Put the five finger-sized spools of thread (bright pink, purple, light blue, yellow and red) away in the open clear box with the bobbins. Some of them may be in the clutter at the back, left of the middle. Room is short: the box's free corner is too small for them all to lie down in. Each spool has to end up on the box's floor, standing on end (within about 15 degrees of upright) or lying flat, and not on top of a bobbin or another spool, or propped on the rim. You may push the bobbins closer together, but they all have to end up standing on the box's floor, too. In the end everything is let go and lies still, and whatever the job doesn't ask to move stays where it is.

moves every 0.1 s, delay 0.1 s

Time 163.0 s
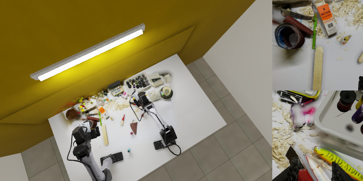C575 R499797314453577542567500574037 L418756247492590543596496526094

R494480452503492502500
R494479462503493502500
R494479462503493502500
R496481459502494502500
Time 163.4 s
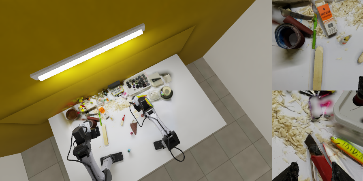C575 R498796303450577540562500578037 L418756247492590543596496526094

R498485450501493501500
R497484460501494501500
R499485460500495501500
R501489457499495500500
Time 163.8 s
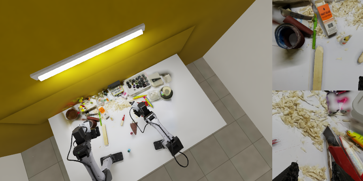C575 R497794292447576537557499582037 L418756247492590543596496526094

R503492447498494499500
R502490457499496499500
R503490459499497499500
R505492458498497499500
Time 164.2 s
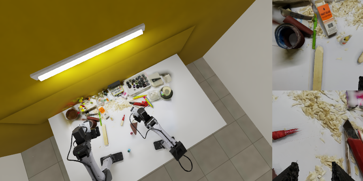C575 R496793279444577532550500587037 L418756247492590543596496526094

R507495450497496498500
R507494460
R508494461499499498500
R509496460499499498500
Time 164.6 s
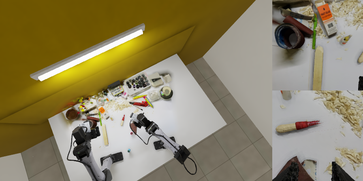C575 R496792267442577526544502590037 L418756247492590543596496526094

R510496453498498497500
R509495463
R510496465499500497500
R511499462499500497500
